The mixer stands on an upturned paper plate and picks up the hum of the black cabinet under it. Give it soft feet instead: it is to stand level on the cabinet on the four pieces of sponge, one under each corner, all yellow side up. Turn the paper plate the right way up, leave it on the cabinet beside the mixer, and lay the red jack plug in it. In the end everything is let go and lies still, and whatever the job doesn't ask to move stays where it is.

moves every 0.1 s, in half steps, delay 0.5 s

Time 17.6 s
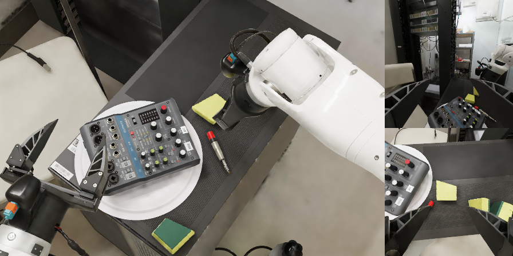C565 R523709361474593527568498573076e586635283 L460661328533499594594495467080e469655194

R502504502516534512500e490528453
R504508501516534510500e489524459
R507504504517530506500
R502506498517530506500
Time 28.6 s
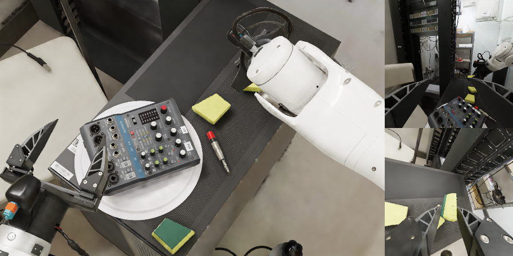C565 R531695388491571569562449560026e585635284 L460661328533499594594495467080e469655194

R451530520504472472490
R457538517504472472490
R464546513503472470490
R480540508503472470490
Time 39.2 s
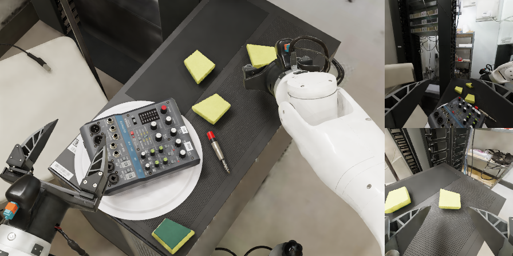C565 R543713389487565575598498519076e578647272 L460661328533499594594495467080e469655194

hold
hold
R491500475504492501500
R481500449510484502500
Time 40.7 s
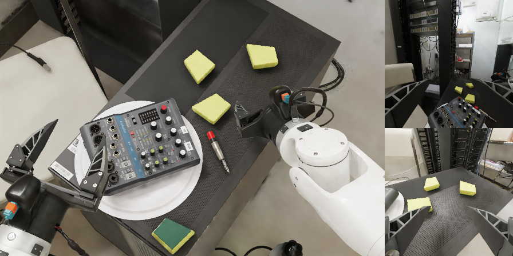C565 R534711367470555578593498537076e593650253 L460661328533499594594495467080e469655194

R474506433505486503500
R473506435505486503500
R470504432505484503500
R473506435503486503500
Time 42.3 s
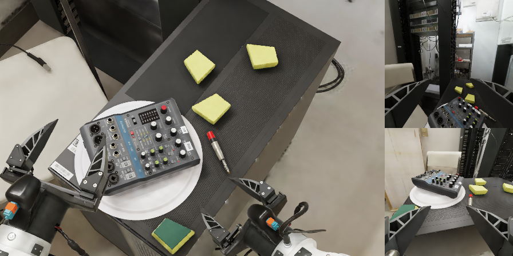C565 R513713317436535568572498569076e605644231 L460661328533499594594495467080e469655194

R482510463502492502500
R484508470502494502500
R490506479
R491508486502494502500
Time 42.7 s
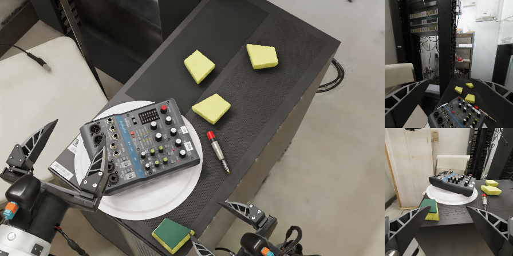C565 R508714306429530564566498575076e604645228 L460661328533499594594495467080e469655194

R488508487501492504500
R488510489502492502500
R488508491503494503500
R488508489503492505500
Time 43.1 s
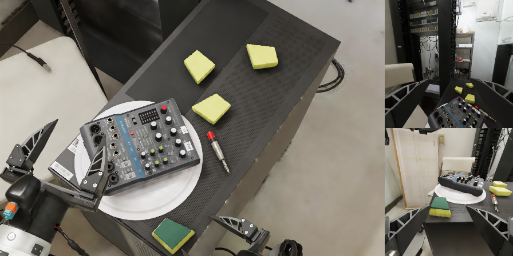C565 R505715300425527561562498578076e603645227 L460661328533499594594495467080e469655194

R490508490502494502500
R495504497
R496500499
hold
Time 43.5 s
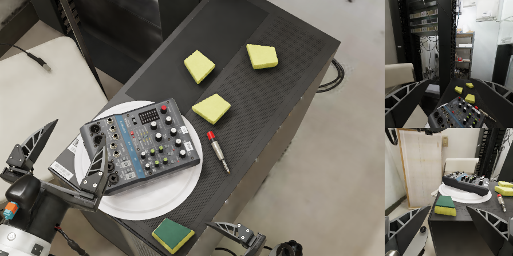C565 R503717297422525558559498581076e602646227 L460661328533499594594495467080e469655194

hold
R488508508
R479518514
R467520521
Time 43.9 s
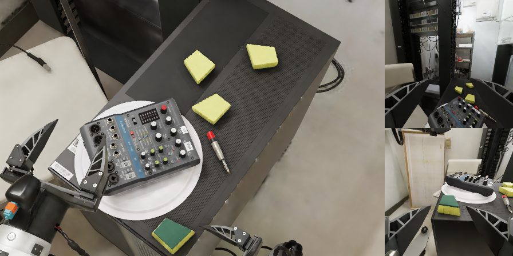C565 R502718296420523556557498582076e601647228 L460661328533499594594495467080e469655194

R459522526
R471512518
R479506514
R479508514
R481504510500500500460
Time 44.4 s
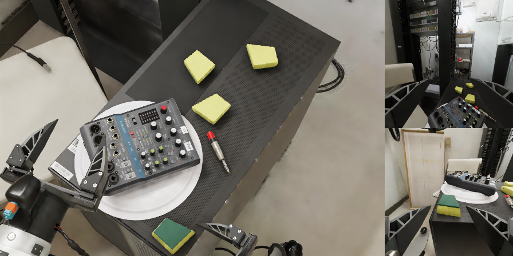C565 R499720298420523556557498582076e598649229 L460661328533499594594495467080e469655194

R493500505500500500460
R500500500500500500460
R500500498500500500460
R500500498500500500460
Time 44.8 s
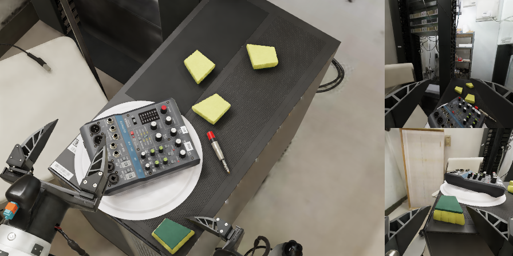C565 R494722302420523556557498582076e593652231 L460661328533499594594495467080e469655194

R500500500500500500460
R505470497
R510440492
R508454493
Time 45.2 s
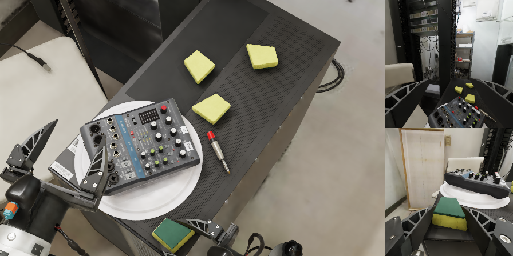C565 R492723303420523556557498582053e591653232 L460661328533499594594495467080e469655194

R503484497
hold
hold
hold
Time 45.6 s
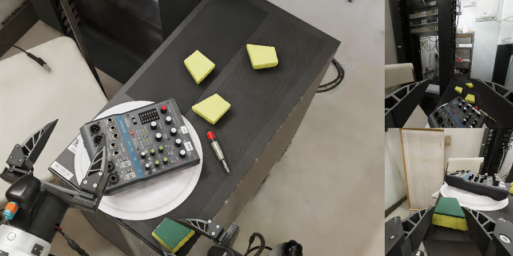C565 R493719302420524556557498582053e593652231 L460661328533499594594495467080e469655194

R500474516510504490490
R497448530521506480490
R507430553523506479490
R523432571523508479490
R533448575521506480490
R532462567518504482490
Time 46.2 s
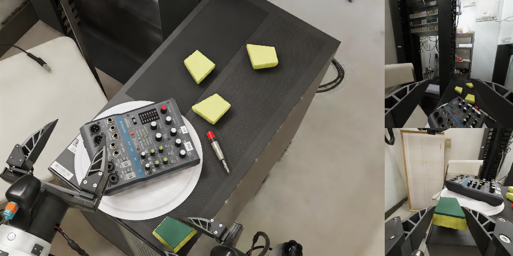C565 R493715302421524556557496582053e597650230 L460661328533499594594495467080e469655194

R534472561516504481490
R533476563514506483490
R537480564514504483490
R537482564514504483490
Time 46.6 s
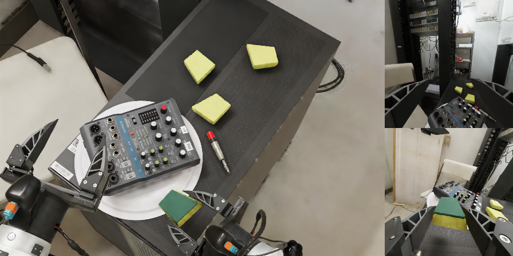C565 R497704313428527564559474577053e600648232 L460661328533499594594495467080e469655194

R520488537533490460490
R506494511554476440490
R496498499560470433490
R496502499558472433490
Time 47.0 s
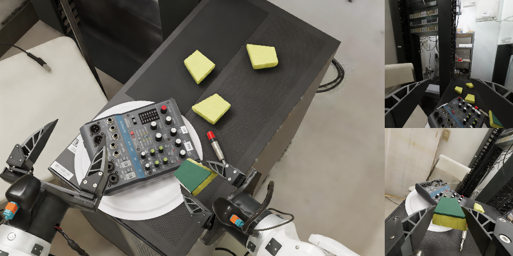C565 R504699325434530569557459571053e603646236 L460661328533499594594495467080e469655194

R498502500558472433490
R498502498558472433490
R500502500558472433490
R498502500558470433490
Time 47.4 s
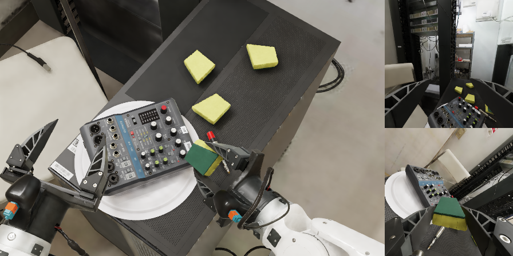C565 R508697332437530572531425558053e606643243 L460661328533499594594495467080e469655194

R500504502558472431490
R500504502558472431490
R515494526537484453490
R531484552518498475490e509484514
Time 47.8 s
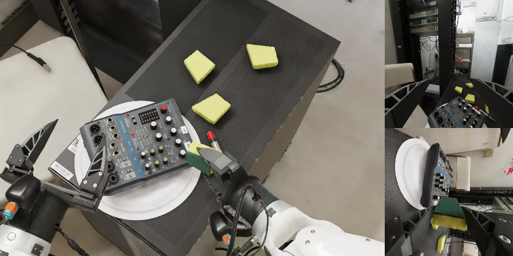C565 R507697332438529573478404520053e608640250 L460661328533499594594495467080e469655194

R539478566512502482490e510486512
R525486543508502490490
R529494543509502486490
R538502551508504481490
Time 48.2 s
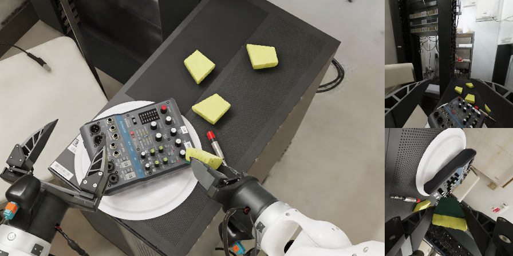C565 R508697332437530572437426476053e609637257 L460661328533499594594495467080e469655194

R544500561511504480490
R542502560511504480490
R545506563511504478490
R542506560509504479490
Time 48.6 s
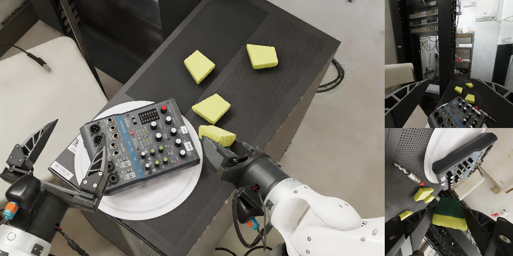C565 R513694342441531575429436470053e610634260 L460661328533499594594495467080e469655194

R542510559509504479490
R542512559509504477490
R543516555509504479490
R541520554507502479490
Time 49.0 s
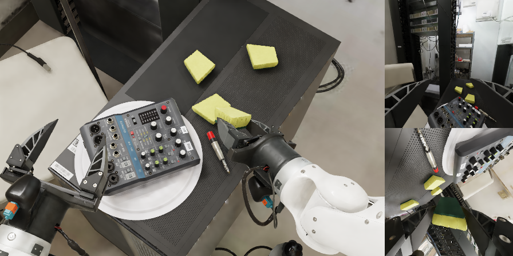C565 R521695352447533578420449468053e610632263 L460661328533499594594495467080e469655194

R542528552507502479490
R540526552507504479490
R536540543505502479490
R534550540505502479490
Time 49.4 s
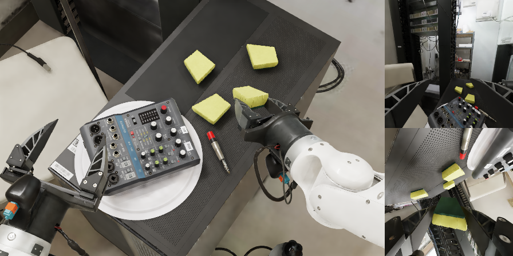C565 R530697364455536582413464467053e608632266 L460661328533499594594495467080e469655194

R531552536505502479490
R520546523506502475490
R512544511505502470490
R503540503502502482490
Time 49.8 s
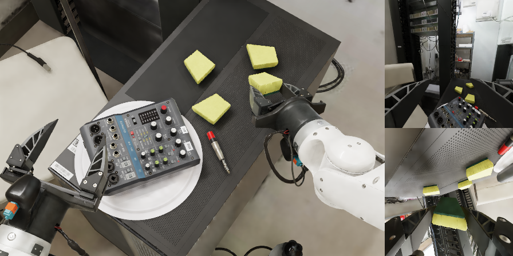C565 R538702374461538584408479467053e605633270 L460661328533499594594495467080e469655194

R500532502
R500518500500500498516
R500506500500500500516
R500502500500500500514
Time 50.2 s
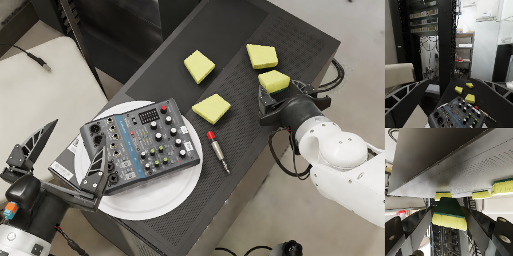C565 R544712380469541586405497468053e598636273 L460661328533499594594495467080e469655194

hold
hold
hold
hold
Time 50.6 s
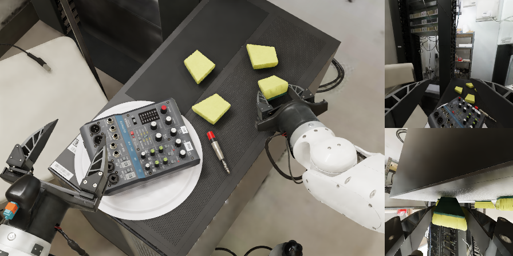C565 R544717380472542586405501468060e594638274 L460661328533499594594495467080e469655194

R503488486
R508476473
R513458460
R515444452
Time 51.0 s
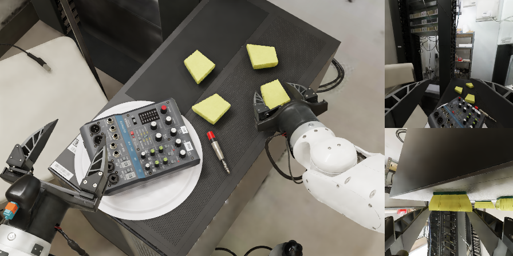C565 R544717380472542586405501468067e595638274 L460661328533499594594495467080e469655194

R507462469
R500486490
hold
hold
hold
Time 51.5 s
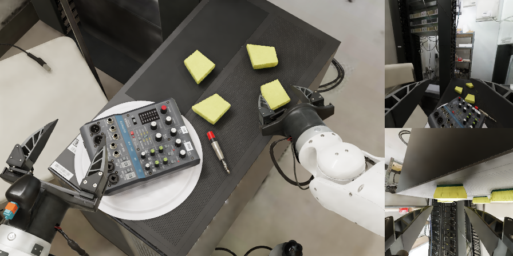C565 R546711374472542587405502469067e601635271 L460661328533499594594495467080e469655194

R489496495496498509512 L500508500502500517479
R476494489490498518512 L498516498503500533479
R465490484487498522507 L499524496502502539488
R457488480487496522500 L501528496503504540500
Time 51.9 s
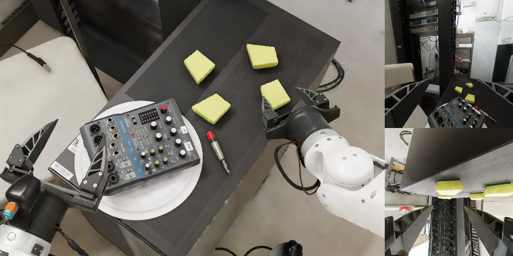C565 R546708372472542586405502468067e606632269 L460661328533499594594495467080e469655194

R455488480487496520500 L501530496504504538500
R455490480487496520500 L499534496502504537500
R453488481487498520500 L499532494502504539500
R455490480485498519500 L501530494502506539500
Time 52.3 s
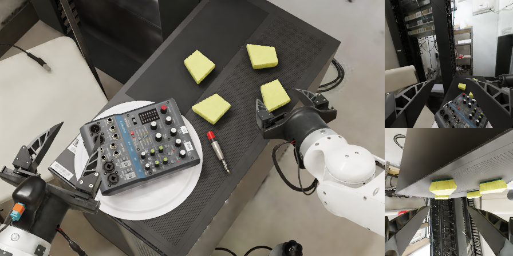C565 R543707370468544584406492468078e607632269 L460663328533503594594510467060e467655193

R451488479485496519500 L501530494502506537500
R453488479485498519500 L499530496504506538500
R451488481484498519500 L501532496502508537500
R451488479484498517500 L501532496502508539500
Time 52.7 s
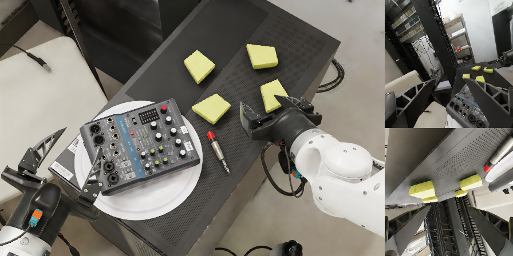C565 R535705366460546579409475468078e607631269 L459669328533510594586537465059e462655192

R453486481484498517500 L501530496503510540500
R451488481484498517500 L501528496502510537500
R451486481484498517500 L499530496502510537500
R451486481484498517500 L500526498504512538500
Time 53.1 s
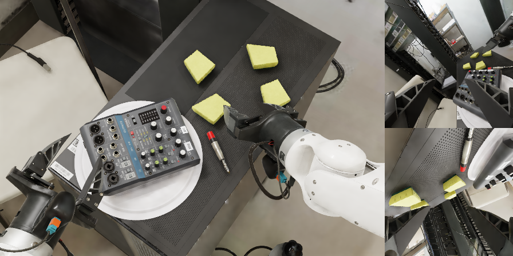C565 R526703362452549573413460470078e607632268 L459675327533518593571560463059e458654191

R452486483482500515500 L500528498502512537500
R451486483482500515500 L500528498502512537500
R451484483482498515500 L503528497504514536500
R453486481482498515500 L503528497504514536500
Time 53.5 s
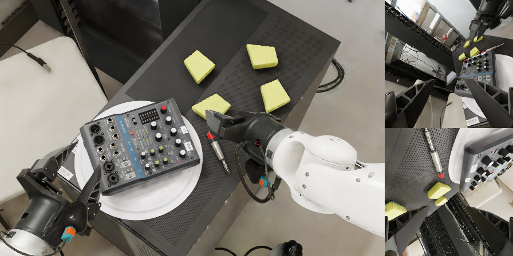C565 R517702358446552566419447475078e605633269 L458681326533526591548578460059e454654190

R464488488483500513500 L500528498502514537500
R472492490481500512500 L500526498502516537500
R486494497490500506500 L500526498502516535500
R497496503 L500528498502516535500
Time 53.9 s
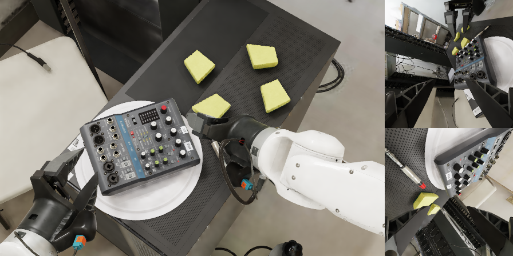C565 R507700354440554559425436483078e603634270 L458687325532533589522589459059e449653190

L500528498502518535500
L500526498501516533500
L502516498502510521500
L502512498502506509500
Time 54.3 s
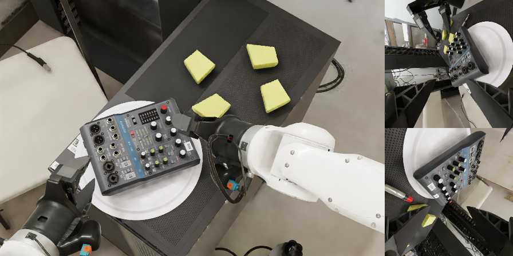C565 R500698350435556552431428491078e601636270 L458692325532540586493592460059e443652191

L500514500
L498516500499502504500
L500512500
L500512500
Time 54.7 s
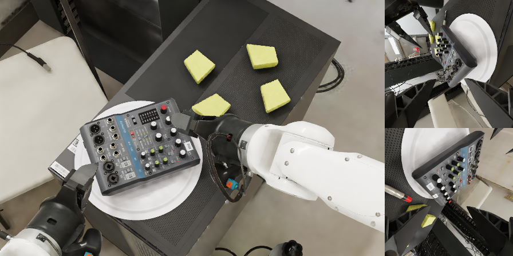C565 R500698351435556552431428492078e601636271 L458698324531546583467587464059e438651192

L498514500
L500508500
hold
hold
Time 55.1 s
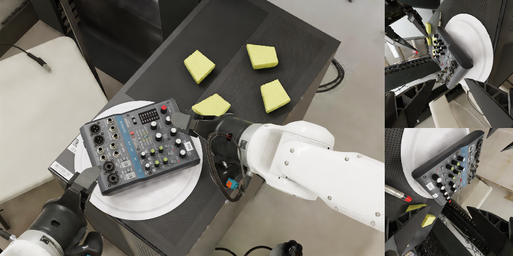C565 R500698351435556552431428492078e601636271 L458700324531547583464586465059e437650193

hold
R493512505 L502506509
R486526509 L505514515
R474544515 L507524524500500502500
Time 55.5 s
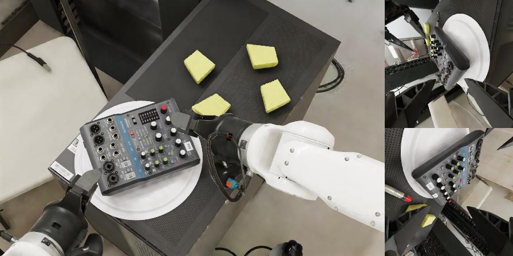C565 R500698351435556552431428492078e601636271 L458702323531547583463586465059e437650193

R467556519498500502500 L510528531
R467550519 L512524531
R469538518 L510520529
R474524515 L509514525
R475518511 L508510520
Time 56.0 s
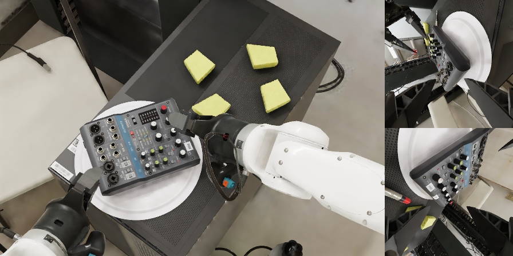C565 R498701353435556552431428491078e598637272 L459704326531547583463586465059e438651196

R483508504 L502510509500498500460
R488502497 L498510500498498500460
R493500496 L504500501500500498460
R491500494 L505498503500500498460
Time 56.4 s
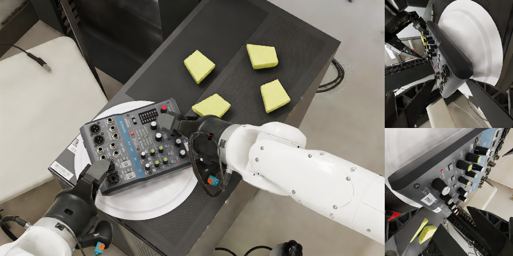C565 R493710357435556552432427492078e589641274 L460709331531548582462586465059e439653202

R489500493 L507498504500500498460
R488500491 L509498504500500498460
R484498490 L511498505
R482498488 L513498505
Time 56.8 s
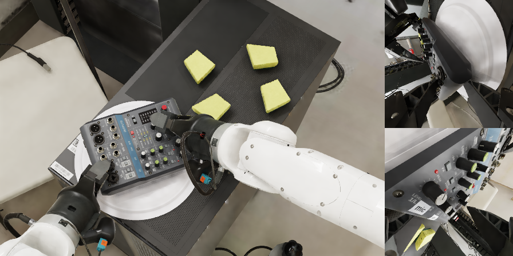C565 R490712358435556552432427492078e585642275 L460711332530548582462585464045e440654204

R481498485 L513498505
R477498485 L516498503
R475498482 L518498504
R471496481499494504500 L518500502
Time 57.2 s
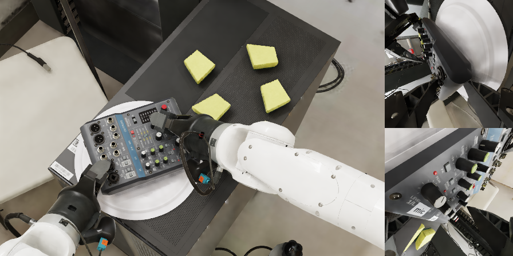C565 R490712358436556553431428493079e585642275 L460711333529548582462585463045e440654204

R474486480499494504500 L518488502
R474476480497494503500 L518478502
R474456480499494506500 L518458502
R470436485501494506500 L518438504505504497490
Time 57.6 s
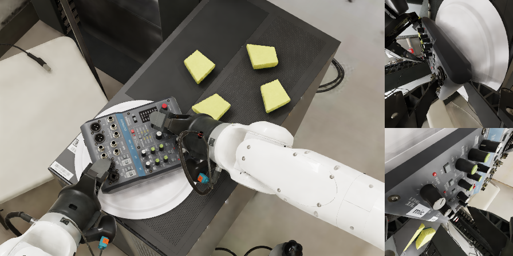C565 R490712359437556554430429493080e584642275 L460711333529548583462585463045e441654204

R470448487501494506500 L518450504505504497490
R470470487500494508500 L518474504505504497490
R473484484499494506500 L520486502503504497490
R473484484499494506500 L520488502503504497490
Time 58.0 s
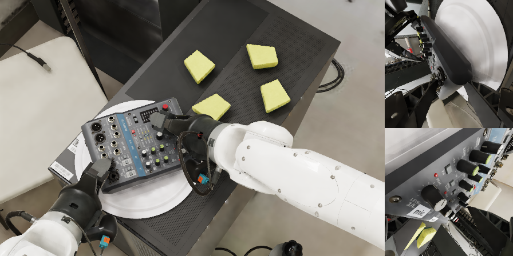C565 R490711358438558553429430494080e585642275 L461710333528550582462584461045e441654204

R472484486499494506500 L520488502503504497490
R472484486501494506500 L520486502503504497490
R472484486501494506500 L520486502503504497490
R472484486501494506500 L520486502503504497490
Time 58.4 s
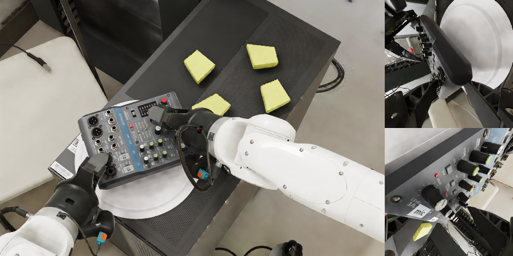C565 R490706358438557553429430493080e587641276 L460705333528550582462584462045e440654203

R472484486500496508500 L520488502503504497490
R472484486500496508500 L520488502503504497490
R472484486499494506500 L520488502503504497490
R472484486499494506500 L520488502503504497490
R472484486501494506500 L520488502503504497490
R472484486501494506500 L520488502503504497490
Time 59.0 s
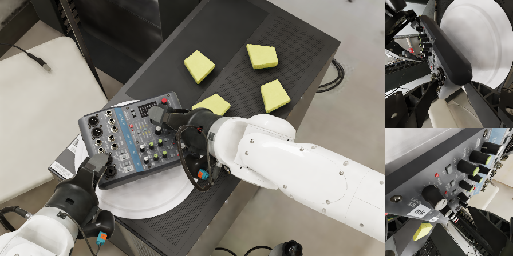C565 R490706358438558553429430494080e587641276 L460705333528550582462584462045e440654203

R472484486501494506500 L520488502503504497490
R481478494501494506500 L530482511503504497490
R491472502501494506500 L539476519503504497490
R512464519501496506500 L558466535505506495490
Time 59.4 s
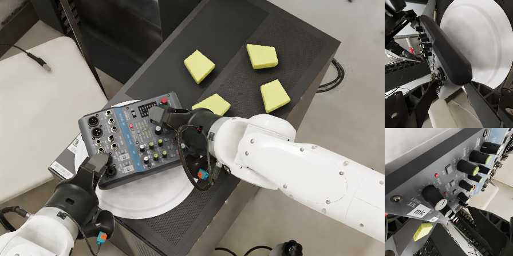C565 R490706358438558553429430494080e587641276 L460705333527550582462584462045e440654203

R524458530500498508500 L571462549505506495490
R510466519501498506500 L557470537505506497490
R512478519501498506500 L557478537505508497490
R521486523501500506500 L566486545503510497490
R528484529503502507500 L573484549503510495490
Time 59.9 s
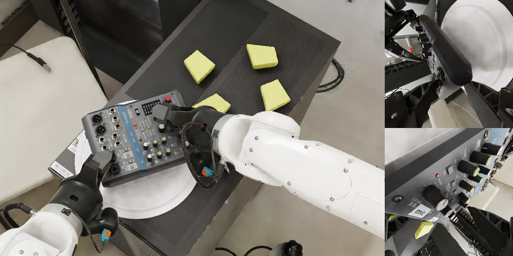C565 R493705359438558553429430494080e589640276 L463704335528550582461584461044e441654204

R526484528501502506500 L571482549505510497490
R530486531501502506500 L575486551505512497490
R528486531501502506500 L573484549505512497490
R528484533501502506500 L573484551505512497490
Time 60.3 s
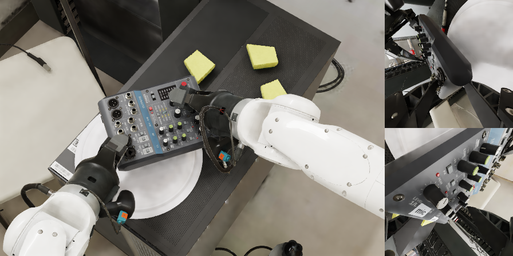C565 R501702366439558554429429495080e592637277 L471702342529550582461584463044e444656211

R531486536503502507500 L577484552503512497490
R528484533503502507500 L575484549503512495490
R530486533501502506500 L575484549505512495490
R531486536501502506500 L577484552505512497490
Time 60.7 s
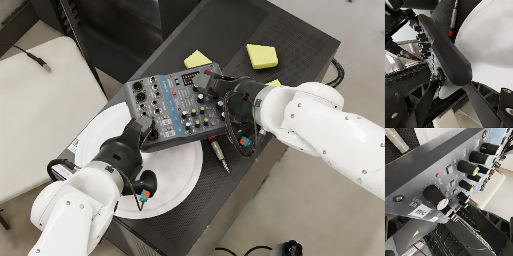C565 R512702374442557557429429498080e594635277 L480702351533550580459584465044e448657222

R527484535503502507500 L575482549505510497490
R527490537503502507500 L573486549505510497490
R529496537503502507500 L575494549503510497490
R507494524503500507500 L556490533503508497490
